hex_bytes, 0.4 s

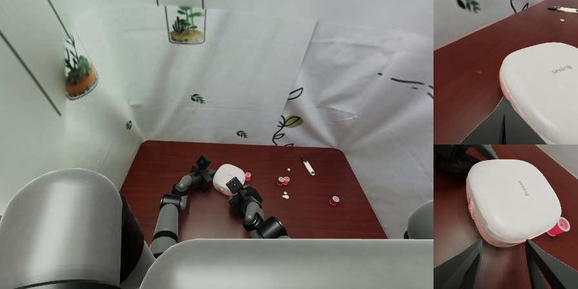R 76 665 380, -30 57 77, 79 -31 54, 47. L -7 674 480, 75 35 56, 59 1 -80, 0. Base. Camera 697, 0 72 69, 100 0 0

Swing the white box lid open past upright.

8458027E18107F77FB7827F781A80C7E48007EBFFF800800800
